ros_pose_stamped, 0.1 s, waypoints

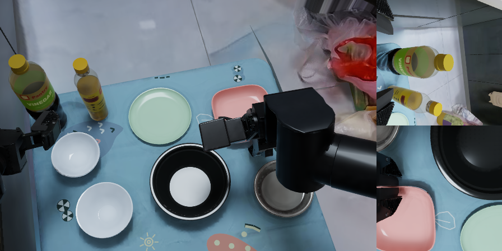R 511 -178 27, 26 0 -97, 97 -1 26, 3. L 599 246 180, 80 -17 -57, -22 -98 0, 82. Camera 167 39 921, 41 -9 -91, -22 -97 0
right_pose: {position: {x: 0.5112, y: -0.1779, z: 0.0270}, orientation: {x: 0.706, y: 0.696, z: 0.092, w: 0.092}}
right_gripper: {position: 0.0027}
left_pose: {position: {x: 0.5986, y: 0.2458, z: 0.1803}, orientation: {x: 0.882, y: -0.097, z: 0.459, w: 0.048}}
left_gripper: {position: 0.0824}

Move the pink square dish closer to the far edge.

right_pose: {position: {x: 0.5107, y: -0.1774, z: 0.0459}, orientation: {x: 0.707, y: 0.695, z: 0.094, w: 0.093}}
right_gripper: {position: 0.0000}
left_pose: {position: {x: 0.5986, y: 0.2457, z: 0.1805}, orientation: {x: 0.882, y: -0.098, z: 0.459, w: 0.048}}
